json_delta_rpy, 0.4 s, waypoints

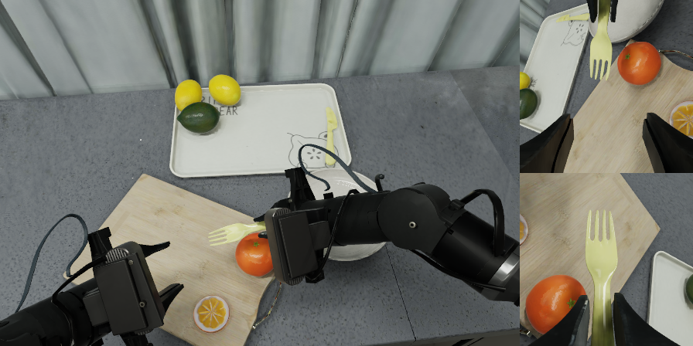R 275 10 157, 35 67 -66, 81 14 57, 12. L 213 140 182, 61 -54 -58, -77 -24 -59, 45. Camera 16 40 638, 59 -5 -81, -8 -100 0

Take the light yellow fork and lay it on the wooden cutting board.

{"right": {"position": {"x": -20.2, "y": 11.8, "z": -4.0}, "rotation": {"roll": 1.8, "pitch": -0.5, "yaw": 4.4}, "grip": 0.00}, "left": {"position": {"x": -7.3, "y": -18.2, "z": 11.9}, "rotation": {"roll": -1.1, "pitch": 0.8, "yaw": -5.3}}}
